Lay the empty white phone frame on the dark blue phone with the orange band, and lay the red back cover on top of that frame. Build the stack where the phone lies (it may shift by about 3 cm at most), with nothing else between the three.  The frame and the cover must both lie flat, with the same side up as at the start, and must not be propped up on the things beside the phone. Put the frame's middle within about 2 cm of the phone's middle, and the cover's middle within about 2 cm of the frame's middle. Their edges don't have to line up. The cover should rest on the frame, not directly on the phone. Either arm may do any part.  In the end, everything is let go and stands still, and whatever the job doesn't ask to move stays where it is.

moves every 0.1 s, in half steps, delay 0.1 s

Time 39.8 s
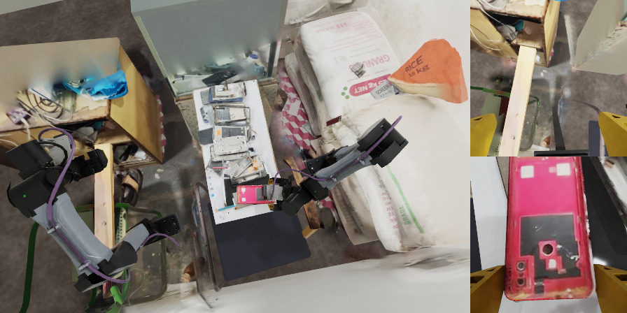C579 R535751254441580500501500600076 L383684276485589543594499535093

R494424487499502502500
R494402494501496503500
R489396514502490501500
R484404533506482499500
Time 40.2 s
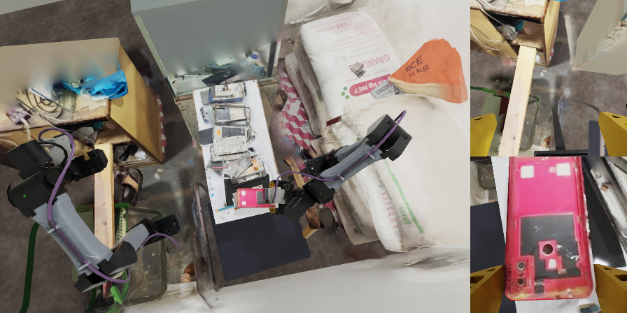C579 R535740250439579498500502600076 L383684276485589543594499535093

R479442560508478495500
R477474571509476494500
R474492571507472493500
R486500538504472493500
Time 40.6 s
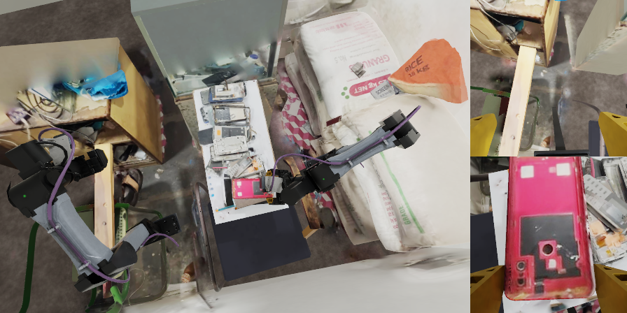C579 R530730259438579498498502600076 L383684276485589543594499535093

R485504535503470495500
R483504539502468497500
R470502559501470498500
R477496537499474502500
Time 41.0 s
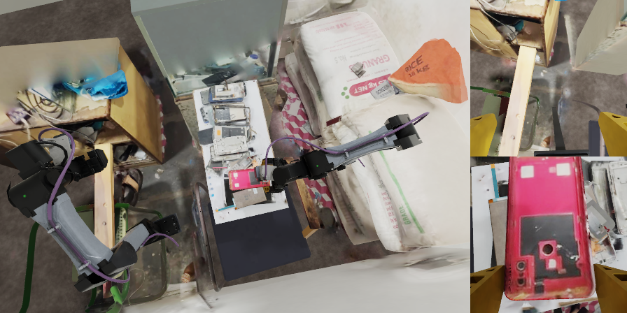C579 R527731272442581496491499600076 L383684276485589543594499535093

R472494530498470503500
R465494533498468503500
R454494554497470505500
R456488534497474505500
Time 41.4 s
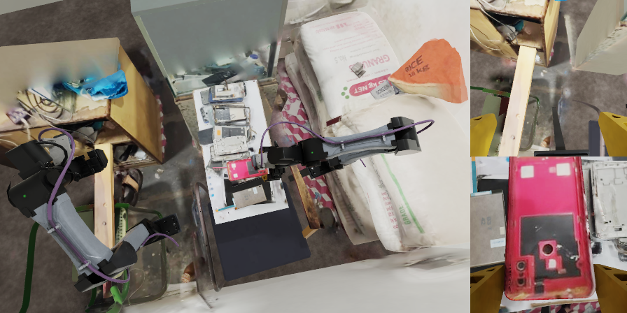C579 R525731281444582493485498599076 L383684276485589543594499535093

R449478529496470510500
R443472535495468511500
R441478557496470510500
R454482540496474510500
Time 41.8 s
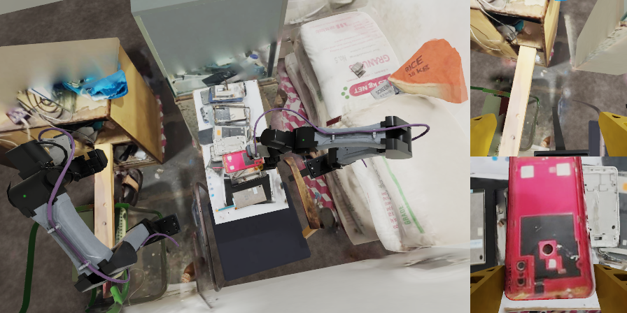C579 R520732292446583489478499598076 L383684276485589543594499535093

R458486533496470507500
R458488540496468507500
R454488551497472505500
R459498550497474505500
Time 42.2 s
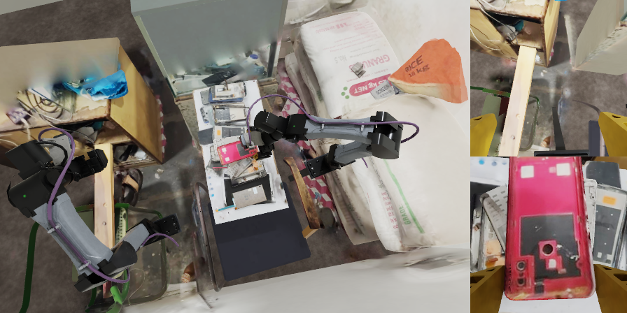C579 R515731302445582486471498596076 L383684276485589543594499535093

R467504534495472504500
R471510524493474503500
R478506512493478503500
R480508502492482505500
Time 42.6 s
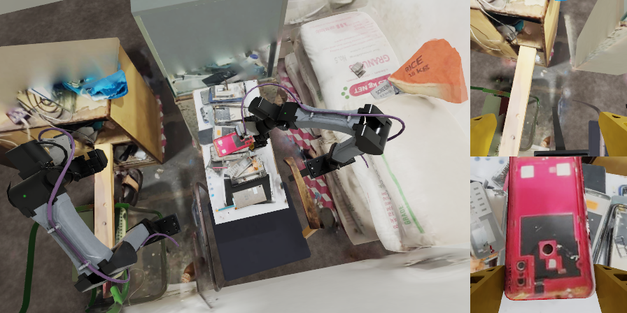C579 R511733310446583483465497594076 L383684276485589543594499535093

R483512497492486505500
R482516498492488505500
R481516500492490505500
R480516502494492506500
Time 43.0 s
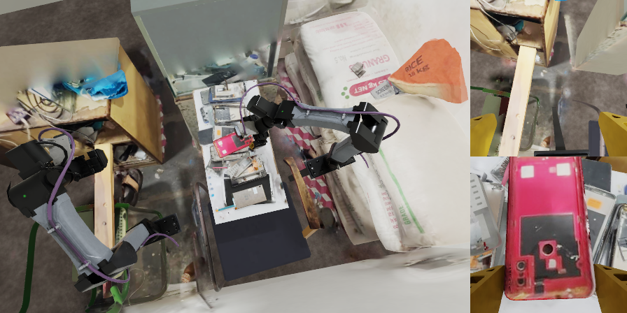C579 R511735311448583480461498592076 L383684276485589543594499535093

R481510500493492507500
R481512500493494507500
R483516497493494507500
R486520496492494505500
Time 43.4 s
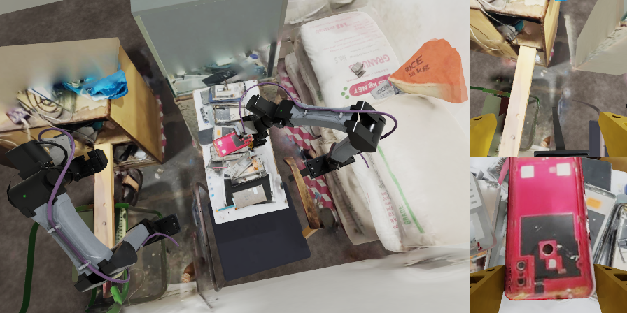C579 R510737312448583480461497592076 L383684276485589543594499535093

R490518494492494505500
R490516494492494502500
R491514492492494502500
R490512494491494504500
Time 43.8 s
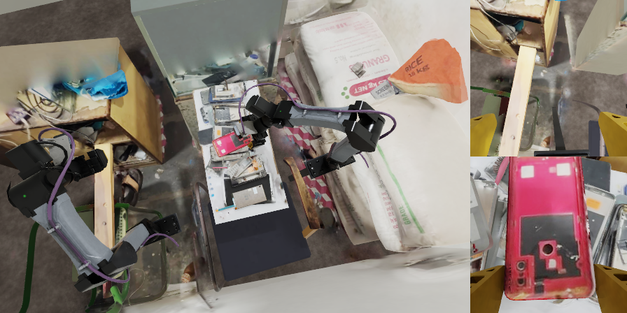C579 R509738312447583481461497592076 L383684276485589543594499535093

R490510494492494505500
R490510494492494505500
R491512492492494502500
R493512493492494502500
R493512493492494502500
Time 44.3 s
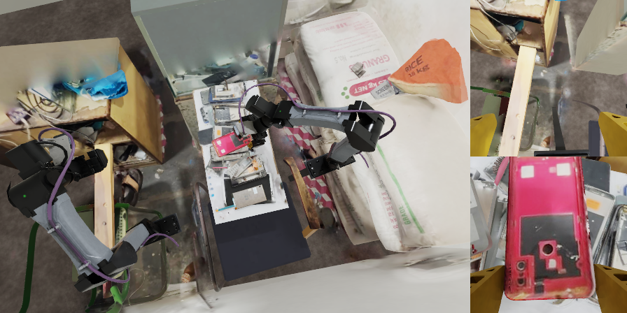C579 R509738312447582481461497592076 L383684276485589543594499535093

R493512493492494502500
R493512493492494502500
R493512493492494502500
R493508493493494503500
R493500496495496504500
R494496499
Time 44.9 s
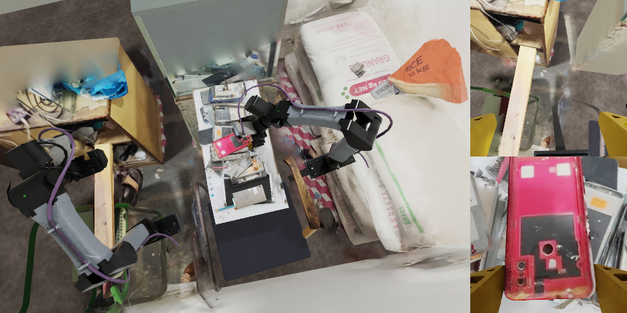C579 R509739312448582477459500591076 L383684276485589543594499535093

R496496500
R496498500
R496498500
hold
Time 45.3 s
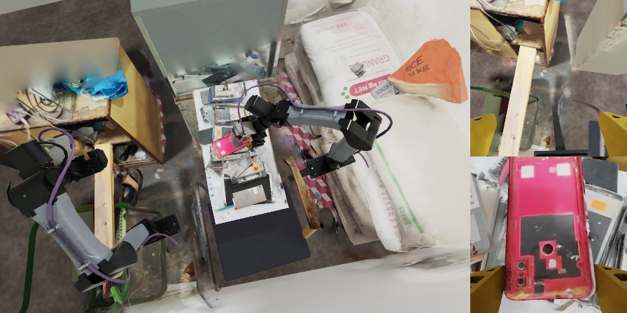C579 R509739311447581476459500591076 L383684276485589543594499535093

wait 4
R497510501
R499520502
R501530503
R504540500
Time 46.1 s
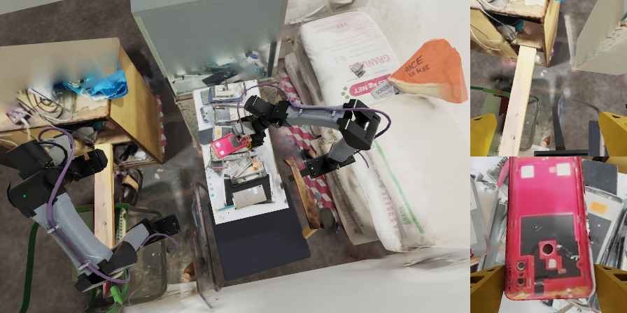C579 R508740311446581476459499591076 L383684276485589543594499535093

R504538500
R503534499
R502524501
R502522501
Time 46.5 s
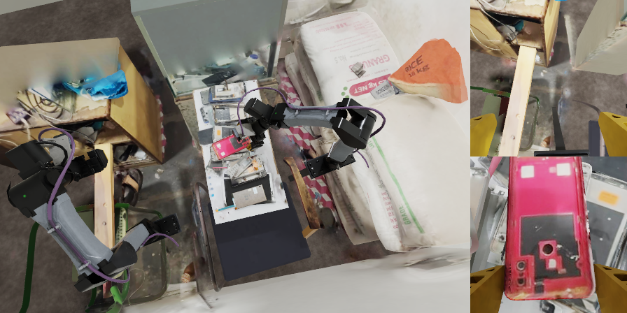C579 R508746312447581476458500591076 L383684276485589543594499535093

R503514499502500501514
R506512499500500500510
R506508499501500498505
R507508497
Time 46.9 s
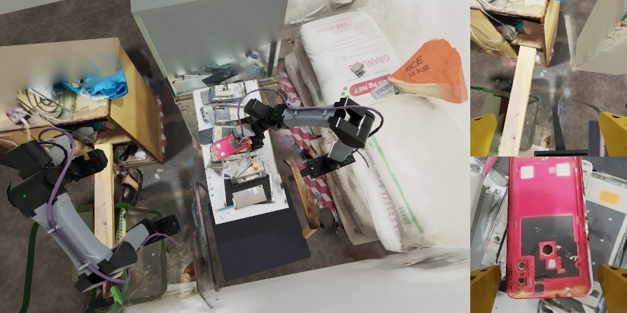C579 R508747312446581476458499591087 L383684276485589543594499535093

R508508498
R508508498
R508508498
R508494498
R507478497
R508456498
R507432497
R504398500502500501507
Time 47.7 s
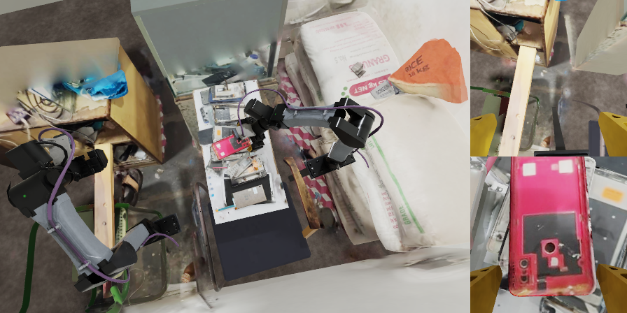C579 R508747311447581476458500591086 L383684276485589543594499535093

R504370500502500504507
R526370493
R549384486498498496500
R565412482495498492500
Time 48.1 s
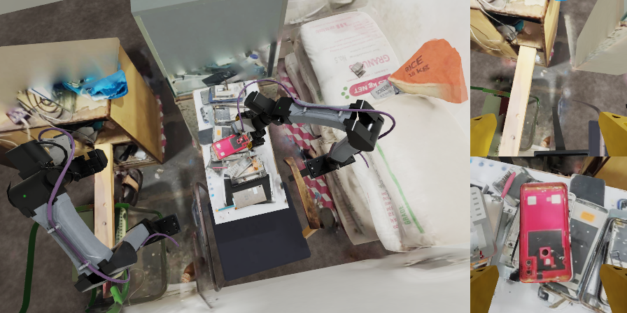C579 R508731312445580477458498591093 L383684276485589543594499535093

R567428480494498491500
R555446480495498492500
R541452483496498495500
R526460488
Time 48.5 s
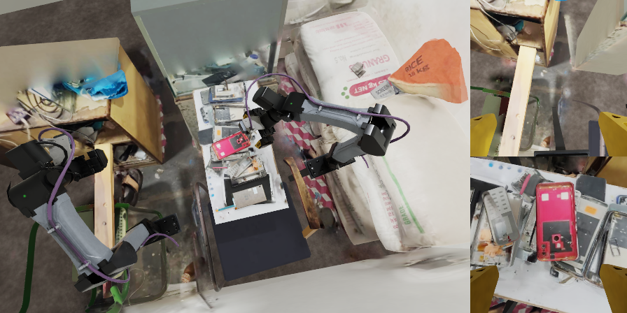C579 R515724310448581474457501590093 L383684276485589543594499535093

R519464493
R513466494
R510464495
R509464496
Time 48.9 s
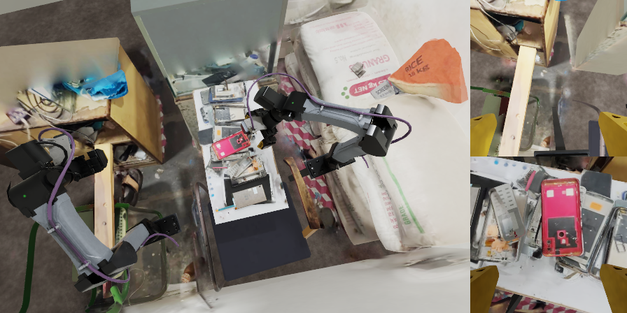C579 R517723310450582473457503590093 L383684276485589543594499535093

R508464495
R508464495
R507464497
R507464497
R507464497
R507464497
R507464497
R507468497
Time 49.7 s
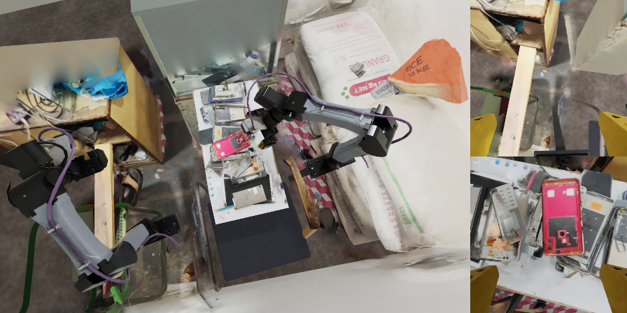C579 R517722310449582473457503590093 L383684276485589543594499535093

R507480497
R504496498
R503504499
hold
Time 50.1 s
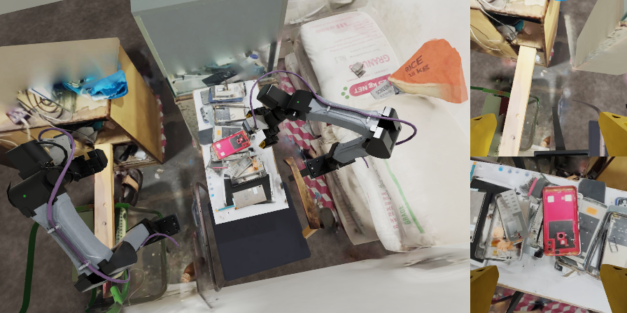C579 R518718309447581474457501590093 L383684276485589543594499535093

hold
hold
hold
hold
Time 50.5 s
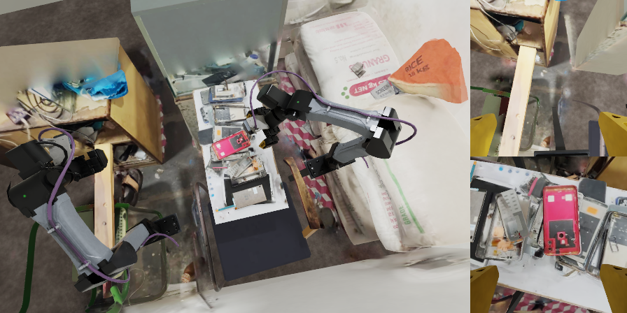C579 R518719309448581474457502590093 L383684276485589543594499535093

hold
hold
hold
hold
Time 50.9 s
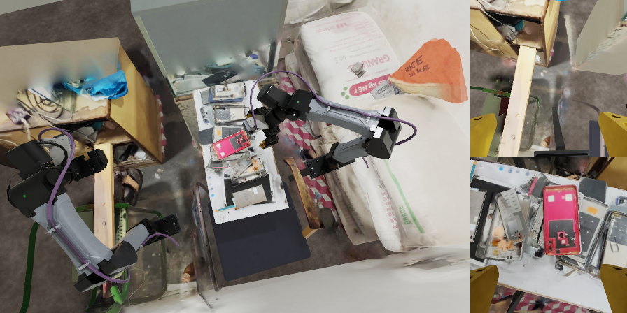C579 R518719309448581474457502590093 L383684276485589543594499535093

hold
hold
hold
hold
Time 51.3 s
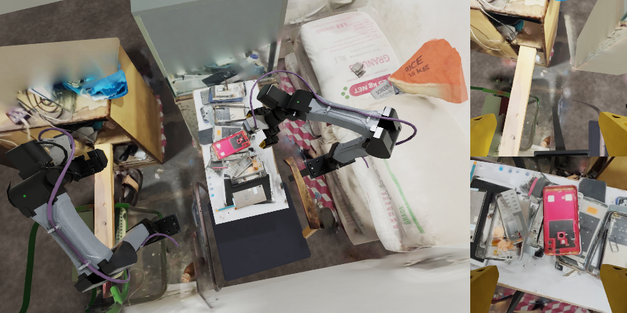C579 R518718309448581474457502590093 L383684276485589543594499535093

done
